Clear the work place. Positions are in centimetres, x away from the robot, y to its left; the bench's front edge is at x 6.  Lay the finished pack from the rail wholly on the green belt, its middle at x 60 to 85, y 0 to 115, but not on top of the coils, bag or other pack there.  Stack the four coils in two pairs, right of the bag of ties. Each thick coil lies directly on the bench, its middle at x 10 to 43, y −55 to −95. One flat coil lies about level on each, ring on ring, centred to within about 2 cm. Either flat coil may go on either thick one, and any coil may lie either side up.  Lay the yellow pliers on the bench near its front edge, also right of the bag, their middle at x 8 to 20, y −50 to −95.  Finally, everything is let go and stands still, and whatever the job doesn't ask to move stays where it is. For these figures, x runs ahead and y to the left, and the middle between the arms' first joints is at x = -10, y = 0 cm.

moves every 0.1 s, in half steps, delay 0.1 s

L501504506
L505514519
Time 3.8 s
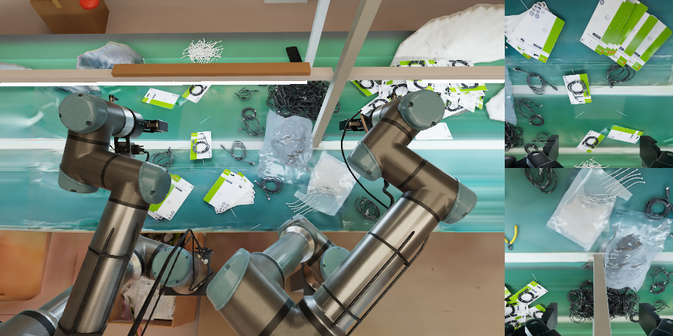C564 R576667365500587549400500501087 L415666365501587550400500501088

L513530542
L519552567
L525576593
L530602614
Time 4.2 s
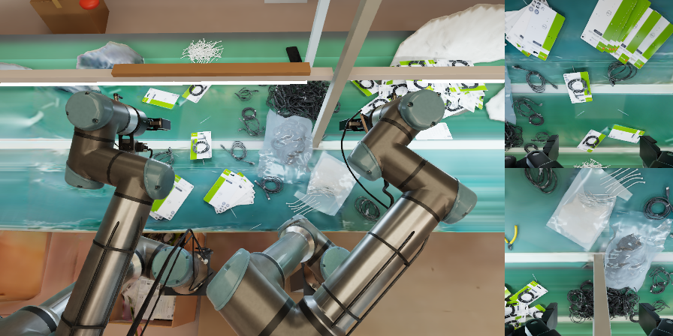C564 R576667365500587549400500501087 L417670371501586550400500501088

L532628628
L534652636502500500500
L532672636
L528690629
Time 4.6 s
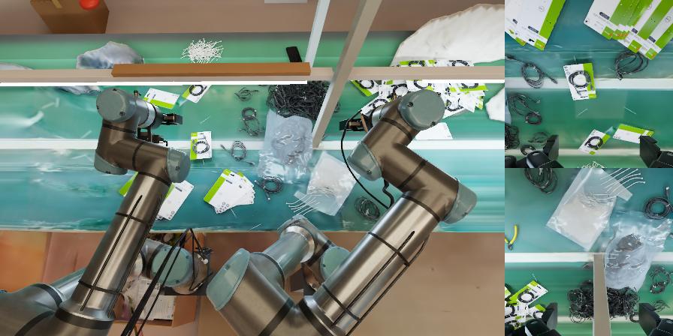C564 R576667365500587549400500501087 L421685387501586551400500501088

L523704618
L517714601502500500500
L510718582
L505714561
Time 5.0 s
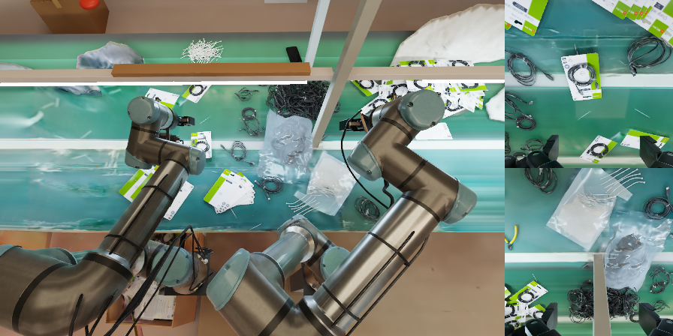C564 R576667365500587549400500501087 L424709401501586551400500501088

L500706541502500500500
L496694524
L492676508
L489654499502500501500
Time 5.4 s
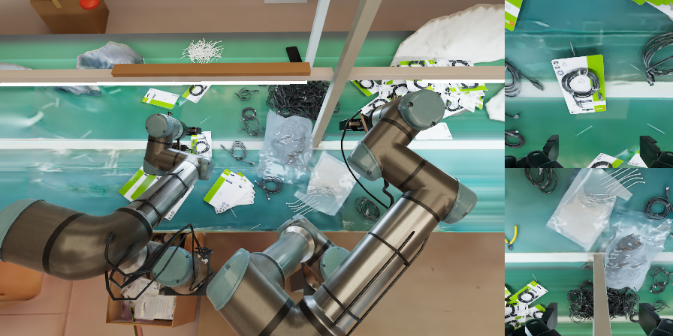C564 R576667365500587549400500501087 L424734406501585552400500501088

L487630491
L489604488
L491574488
L494548491
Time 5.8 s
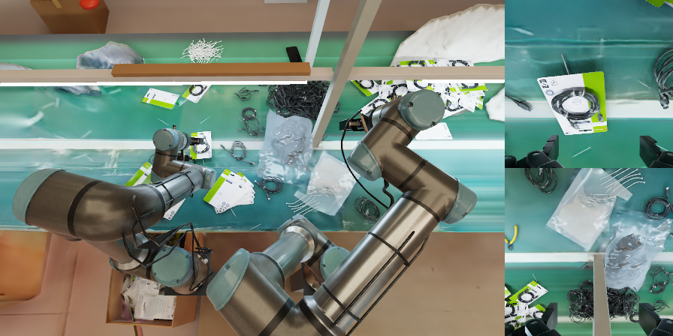C564 R576667365500587549400500501087 L423749406501585553400500501088

L496526493
L497514497
L498508499
L498504499
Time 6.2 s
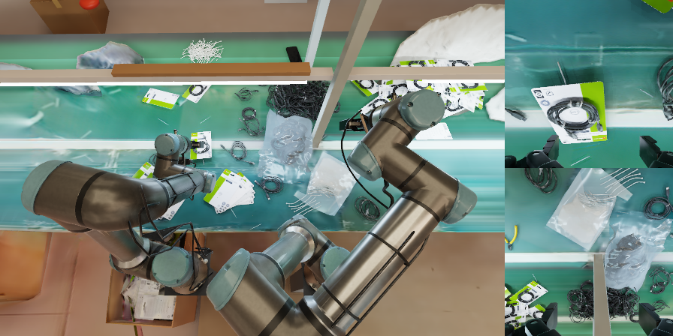C564 R576667365500587549400500501087 L423752405501585553400500501088

hold
hold
hold
hold
L500504502500500500460
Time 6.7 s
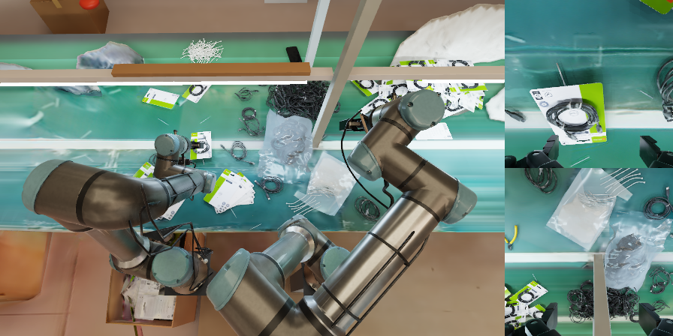C564 R576667365500587549400500501087 L422752405501585553400500501088

L501506504500500500460
L502514508500500500460
L501518512
L502524516502500500460
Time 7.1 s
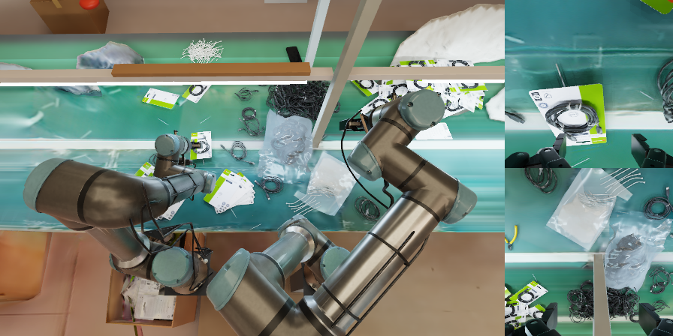C564 R576667365500587549400500501087 L422754405500585552400500501058

L503526520502500500473
L503528522502500500483
L503530522500500500483
L503532522500500498495
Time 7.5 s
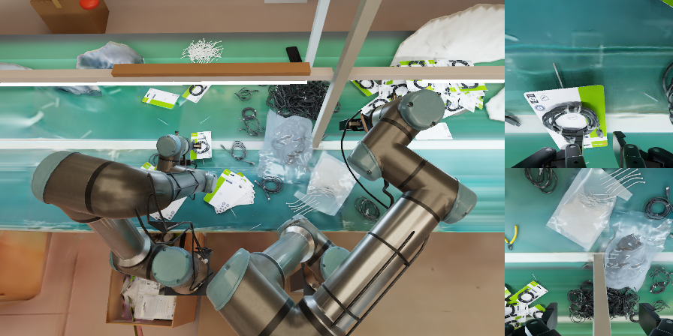C564 R576667365500587549400500501087 L422757407500585553400500501031

L501532522
L502532524
L502532524
L502532524
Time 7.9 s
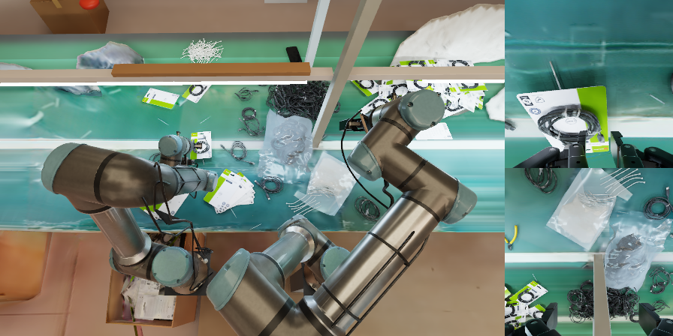C564 R576667365500587549400500501087 L423761410501585552400500501030

L502532524
L503528522
L503526520
L502518516502500500470
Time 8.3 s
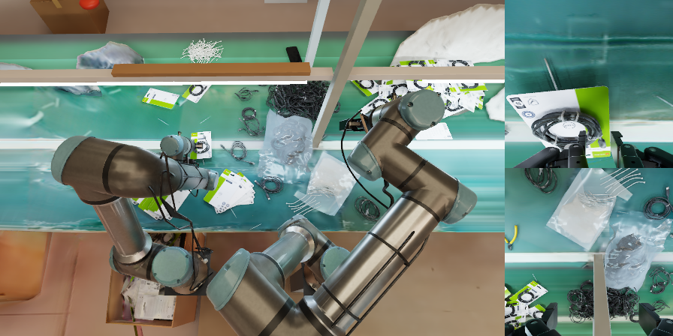C564 R576667365500587549400500501087 L423765412501585552400500501030

L501514512502500500470
L502508508502500500470
L501504506
L501500504500500500485
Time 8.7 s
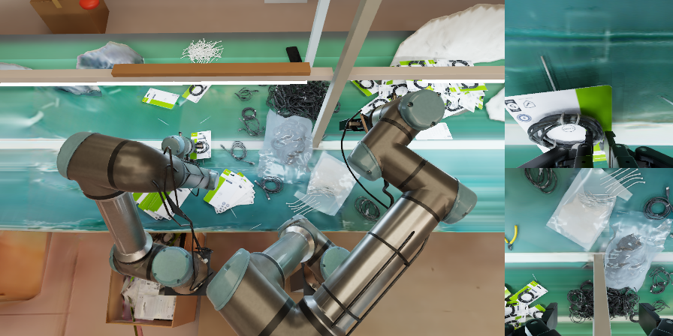C564 R576667365500587549400500501087 L423767413501585553400500501014

L503500503500500500486
L503500503500500500486
L502500501500500500486
L502490501
L500482502
L500472502
L503464503
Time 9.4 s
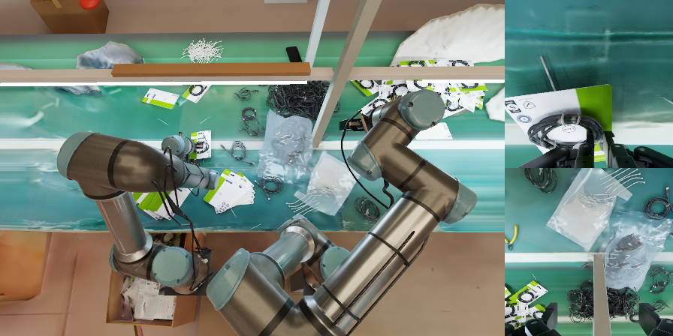C564 R576667365500587549400500501087 L423766413501585553400500501014

L503460503
L503460503
L503460503
L503460503
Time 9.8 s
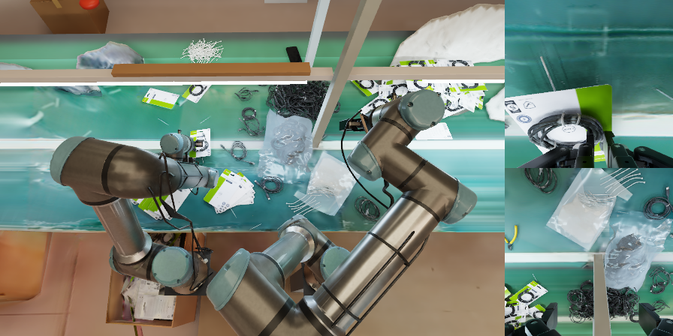C564 R576667365500587549400500501087 L423762413501585553400500501014

L503468503
L503476503
L503484503
L503490503
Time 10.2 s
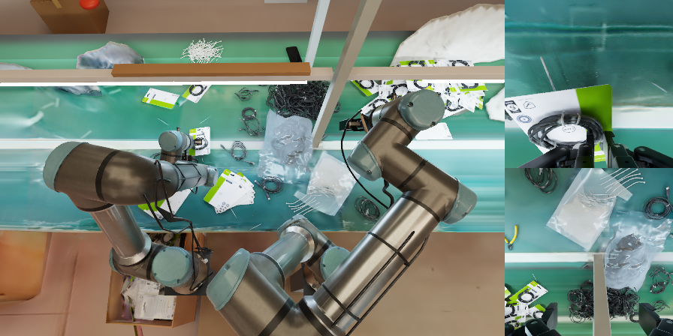C564 R576667365500587549400500501087 L423759413501585553400500501014

L503494503
hold
hold
hold
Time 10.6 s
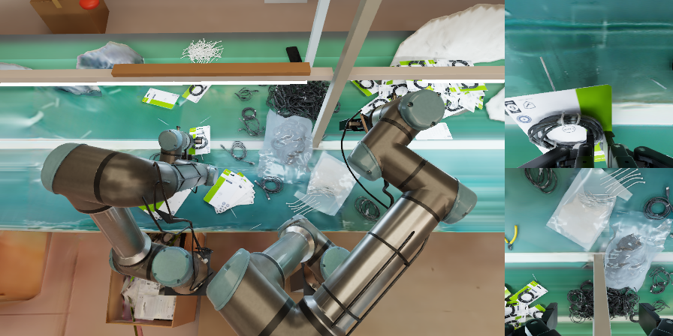C564 R576667365500587549400500501087 L423758414501585553400500501014

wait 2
L494502518
L478502569
L451504636504500501490
L419510695506500500490
L387518732510500500490
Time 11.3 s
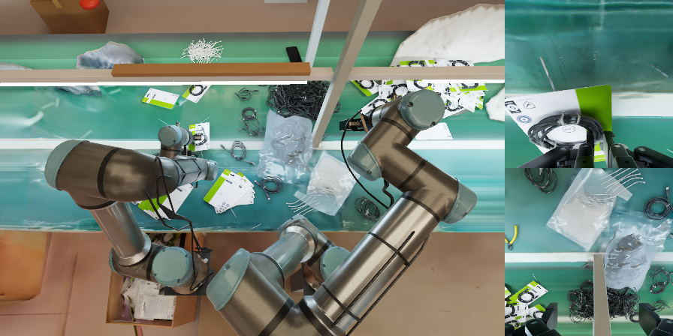C564 R576667365500587549400500501087 L420758424501584554400500501014

L402516687508500500490
L392522673508500500490
L409520632
L432516591
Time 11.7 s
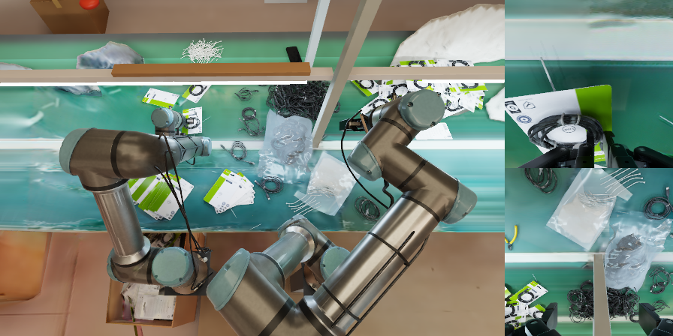C564 R576667365500587549400500501087 L408760448501582557400500501014

L454510557
L474506529
L487504514
L493502506
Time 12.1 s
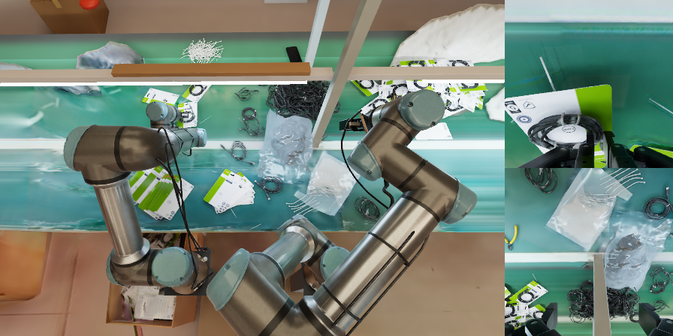C564 R576667365500587549400500501087 L403761455501581558400500501014

L496502501
hold
hold
hold
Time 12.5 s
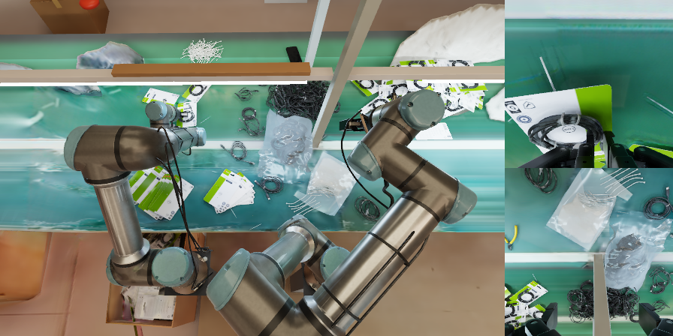C564 R576667365500587549400500501087 L402761455501582558400500501014

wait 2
L502510500
L502518501
L502526501
L502534501
L502532501
L502530501
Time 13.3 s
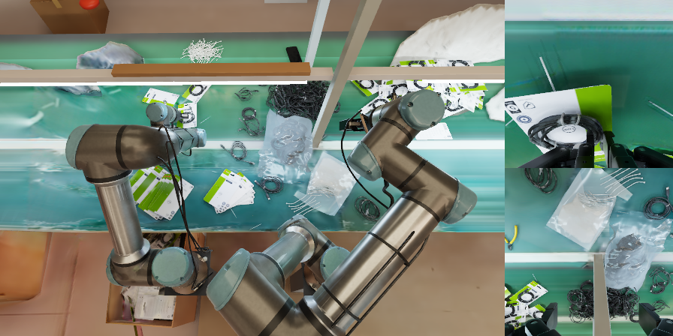C564 R576667365500587549400500501087 L402764455501582558400500501014

L502522500500500500517
L502516500500500500517
L502510500500500500517
L502506500500500500517
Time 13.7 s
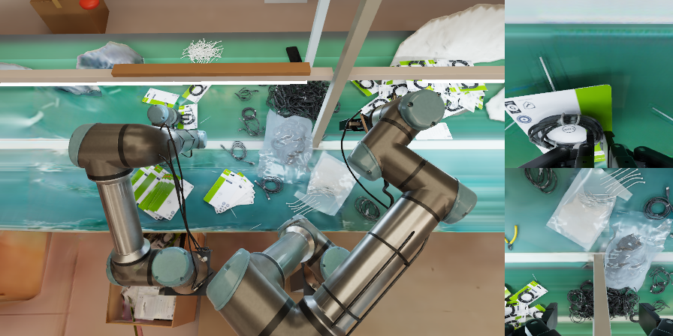C564 R576667365500587549400500501087 L402767455501582558400500501021

L502494493500500500510
L502484485
L501474479
L502464477
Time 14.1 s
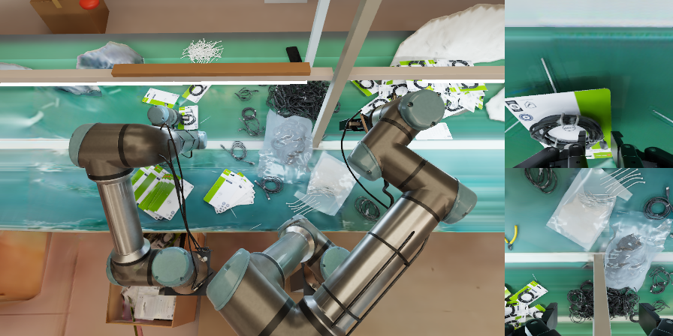C564 R576667365500587549400500501087 L402766454501582558400500501031

L502460475
L502458473
L502458473500500500540
L501456471500500500540
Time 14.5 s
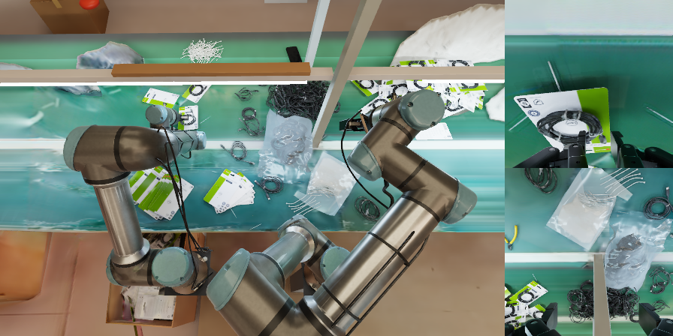C564 R576667365500587549400500501087 L402762451501582558400500501031

L501466479500500500540
L501476485500500500540
L500486492500500500540
L501492496500500500527
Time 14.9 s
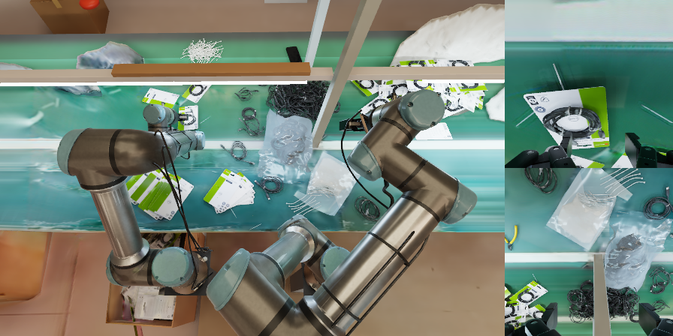C564 R576667365500587549400500501087 L402758449501582558400500501071

L500494498500500500517
L500496500500500500518
L500498500500500500505
hold
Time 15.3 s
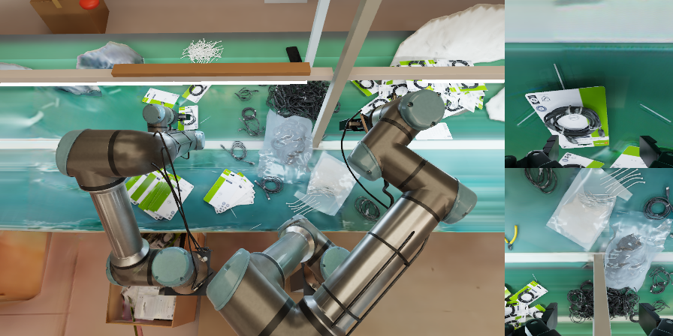C564 R576667365500587549400500501087 L402757448501582558400500501088

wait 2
L483496496500498500500
L432484484500490500500
L356466461498478500500
L270442427498462500500
L296448433498466500500
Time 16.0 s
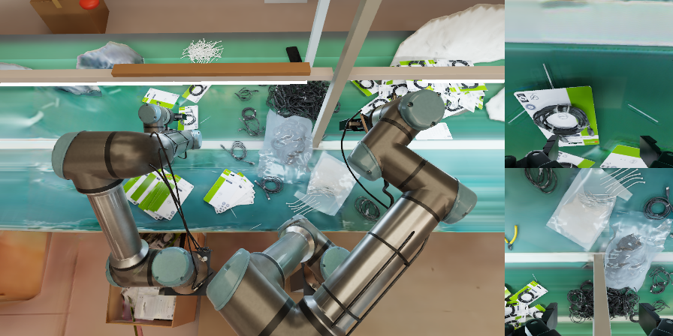C564 R576667365500587549400500501087 L392755446498582557400500496088

L236432392496456499500
L299448412496466499500
L239430361496454499500
L299444387496466499500
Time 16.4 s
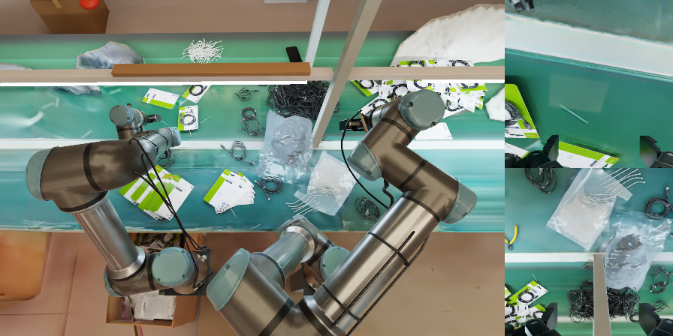C564 R576667365500587549400500501087 L364748434489583555402500479088

L241424327496452499500
L301440362498462499500
L253420293496450499500
L313438336498462499500
